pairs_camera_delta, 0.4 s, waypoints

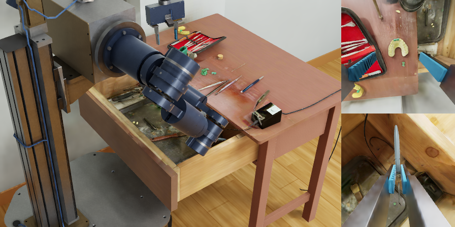R 117 82 1940, 45 77 45, -16 56 -81, 9. L -15 -316 2240, 6 87 49, -88 28 -39, 81. Base. Camera 1185, 0 -80 -60

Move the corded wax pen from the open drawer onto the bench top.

R: position x=-1 y=-86 z=-48 rotation rx=+1.5 ry=+11.6 rz=+8.6 grip=-9 | L: grip=-1 | base forward=+0 left=+0 turn_left=+0.1
